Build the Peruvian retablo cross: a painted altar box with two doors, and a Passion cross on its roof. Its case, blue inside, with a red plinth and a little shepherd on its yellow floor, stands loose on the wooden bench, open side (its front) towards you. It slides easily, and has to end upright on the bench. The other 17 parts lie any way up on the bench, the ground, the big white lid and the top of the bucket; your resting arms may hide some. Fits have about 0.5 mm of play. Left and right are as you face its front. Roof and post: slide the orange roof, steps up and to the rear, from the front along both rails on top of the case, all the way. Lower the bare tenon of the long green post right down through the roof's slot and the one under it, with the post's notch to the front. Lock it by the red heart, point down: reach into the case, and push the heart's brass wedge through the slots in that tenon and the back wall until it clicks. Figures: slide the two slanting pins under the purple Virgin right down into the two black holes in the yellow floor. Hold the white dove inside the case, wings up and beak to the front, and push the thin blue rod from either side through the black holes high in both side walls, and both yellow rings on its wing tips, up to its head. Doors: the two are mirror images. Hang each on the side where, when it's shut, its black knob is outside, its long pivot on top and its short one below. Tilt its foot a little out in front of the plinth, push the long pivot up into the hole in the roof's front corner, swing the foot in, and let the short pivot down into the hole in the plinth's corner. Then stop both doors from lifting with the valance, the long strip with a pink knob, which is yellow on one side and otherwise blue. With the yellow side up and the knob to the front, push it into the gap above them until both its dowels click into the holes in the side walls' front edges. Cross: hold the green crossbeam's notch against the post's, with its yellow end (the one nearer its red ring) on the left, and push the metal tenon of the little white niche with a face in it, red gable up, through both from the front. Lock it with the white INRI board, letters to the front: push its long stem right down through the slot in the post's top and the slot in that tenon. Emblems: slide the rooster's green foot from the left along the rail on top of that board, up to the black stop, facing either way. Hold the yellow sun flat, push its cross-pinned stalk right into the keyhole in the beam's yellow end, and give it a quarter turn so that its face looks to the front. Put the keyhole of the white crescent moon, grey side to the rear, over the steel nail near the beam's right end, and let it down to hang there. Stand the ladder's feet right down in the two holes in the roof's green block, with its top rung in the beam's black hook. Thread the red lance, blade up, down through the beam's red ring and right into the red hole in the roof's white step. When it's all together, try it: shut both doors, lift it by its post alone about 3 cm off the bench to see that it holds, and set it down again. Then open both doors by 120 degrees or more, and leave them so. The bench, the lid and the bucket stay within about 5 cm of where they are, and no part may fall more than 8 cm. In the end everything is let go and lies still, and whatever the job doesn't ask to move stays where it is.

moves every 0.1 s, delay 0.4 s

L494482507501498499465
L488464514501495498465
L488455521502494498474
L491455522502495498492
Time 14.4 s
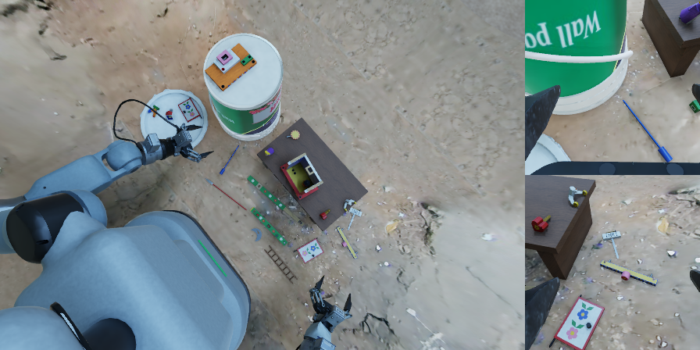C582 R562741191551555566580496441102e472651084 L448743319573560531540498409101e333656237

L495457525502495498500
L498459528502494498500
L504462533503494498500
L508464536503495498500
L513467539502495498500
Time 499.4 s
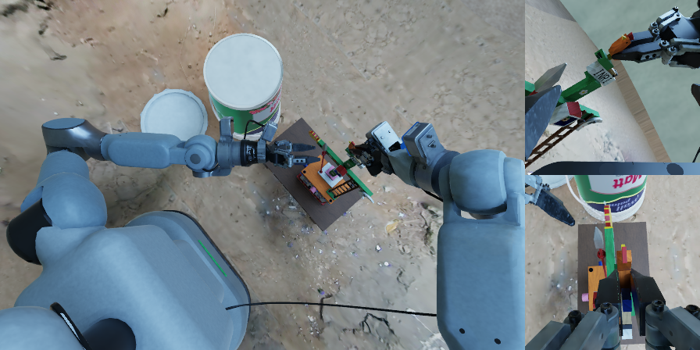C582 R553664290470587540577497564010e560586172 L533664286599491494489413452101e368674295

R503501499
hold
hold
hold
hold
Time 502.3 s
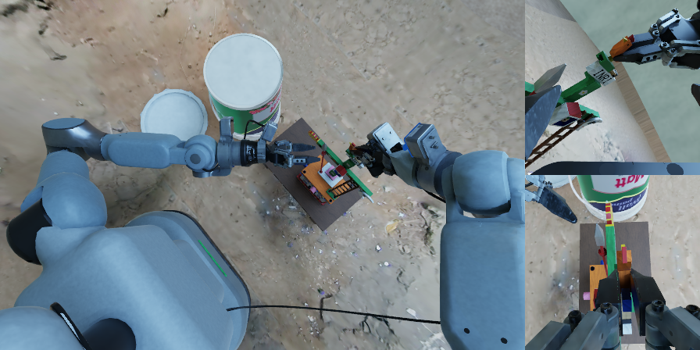C582 R553664289469587539576498565010e557581174 L533664286599491494489413452101e368674295

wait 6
R498500502
R496500504
R496500504
R497500502
R498500501
R498500501
R498500501
R498500501
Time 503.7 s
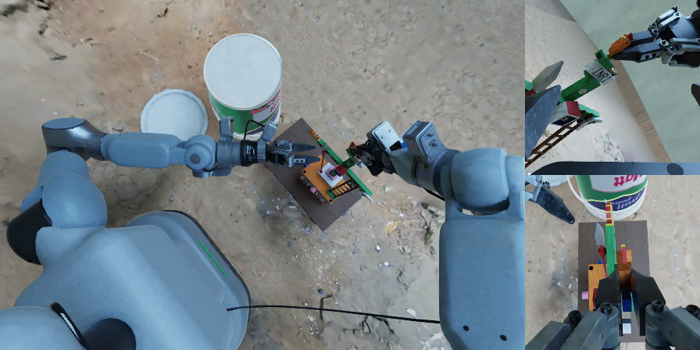C582 R553664290470587539576498564010e557580175 L533664286599491494489413452101e368674295

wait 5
R501500499
R502500499
R503500498
R504500498499500500491
R505500497e497494502
R505500498
R505500498
R503500499
R503500499
R502500499
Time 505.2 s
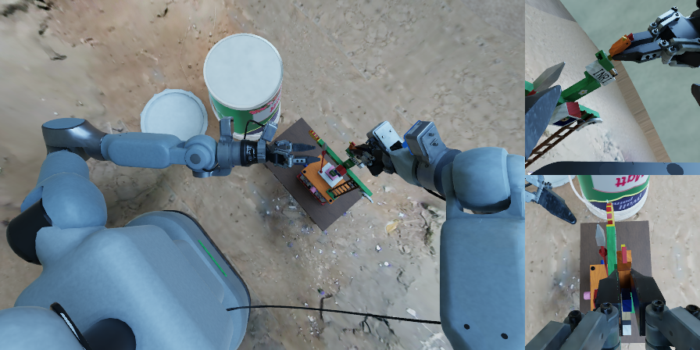C582 R553664289469587538576499565010e556579175 L533664286599491494489413452101e368674295

R502500499
R502500499
R502500499
R502500499
R502500499
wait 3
R500501501
R498501503
R496500504
R495500505
R496500504
R497500503
R497500502
R497500502
R497500502
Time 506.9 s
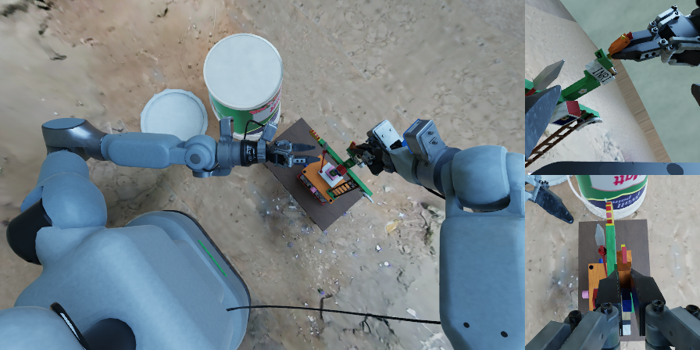C582 R553664290470588538576498564010e556578176 L533664286599491494489413452101e368674295

R497500502
R497500502
R497500502
R498500501
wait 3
R500500499
R501500498
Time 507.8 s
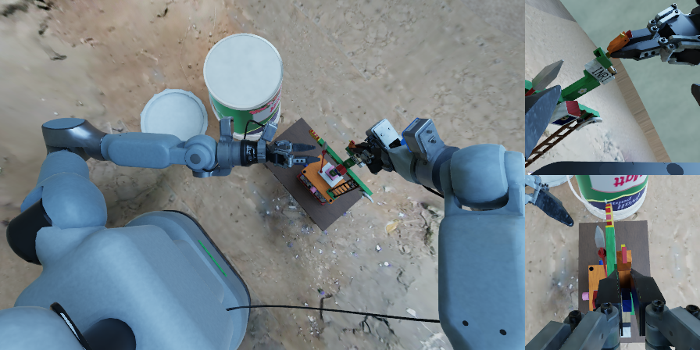C582 R553664290470587538577498564010e556578176 L533664286599491494489413452101e368674295

R501500498
R502500497
R503500497
R503500497499501500491e497494500
R503500497e496493500
R505501497
R504500498
R503500498
R503501498
R503501498
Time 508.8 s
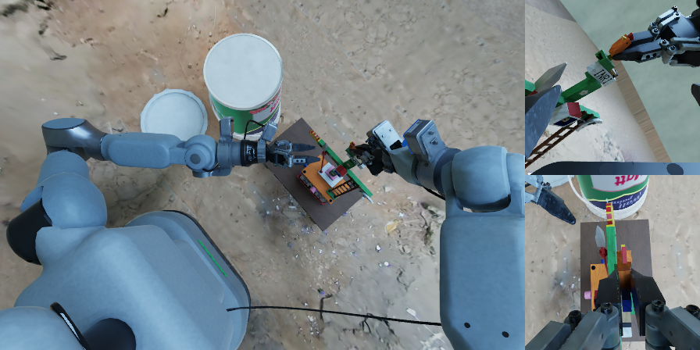C582 R553664289470587538577499564010e555577176 L533664286599491494489413452101e368674295

R502500499
R502500499
R502501499
R502501499
R502500499
R502500499
R502501499
R502501499
R502500499
R502500499
R502501499
R502501499
R502500499
R502500499
R502501499
R502501499
R502500499
R502500499
R502501499
R502501499
R502500499
R500500500
R499501502
R497501504
R496500504
R498500502
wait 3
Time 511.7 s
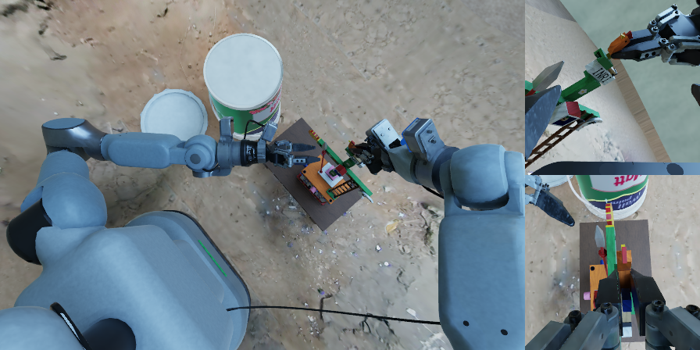C582 R552664290470588538577499564010e555577177 L533664286599491494489413452101e368674295

R499500502
R498499503500499499491
R499499502
hold
hold
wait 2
